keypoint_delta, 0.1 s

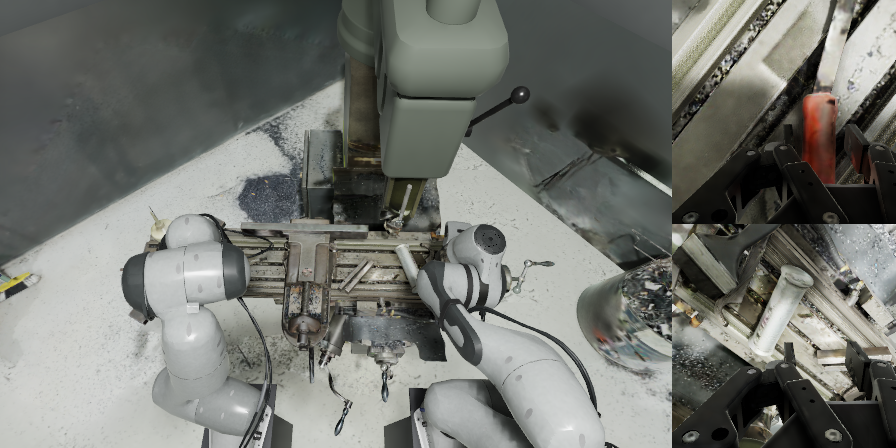R 291 1001 447, -9 97 23, -75 9 -66, 43. L -372 1236 548, 26 95 19, 59 0 -81, 44. Camera 1263, 0 86 51, 100 -1 0

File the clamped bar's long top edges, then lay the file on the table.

R500500500503500503497501497 L498466498500500498500501498
